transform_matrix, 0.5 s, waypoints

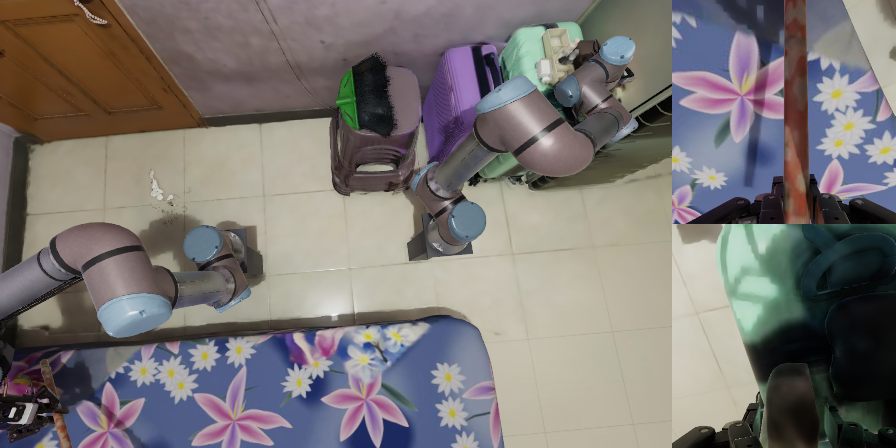R 347 -877 677, -9 -36 -93, 97 -24 0, 55. L -431 758 773, -32 -39 -86, 82 -57 -6, 21. Camera -199 17 1824, 20 -2 -98, -8 -100 0
right matrix: 0.221 0.971 -0.091 0.347 0.902 -0.240 -0.359 -0.877 -0.370 -0.003 -0.929 0.677; gripper: 0.055
left matrix: 0.470 0.821 -0.325 -0.431 0.727 -0.568 -0.385 0.758 -0.501 -0.055 -0.864 0.773; gripper: 0.021

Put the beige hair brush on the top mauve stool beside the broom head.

right matrix: 0.213 0.973 -0.088 0.347 0.904 -0.231 -0.359 -0.877 -0.370 -0.003 -0.929 0.677; gripper: 0.014
left matrix: 0.482 0.854 -0.195 -0.455 0.823 -0.518 -0.235 0.744 -0.302 -0.047 -0.952 0.708; gripper: 0.000
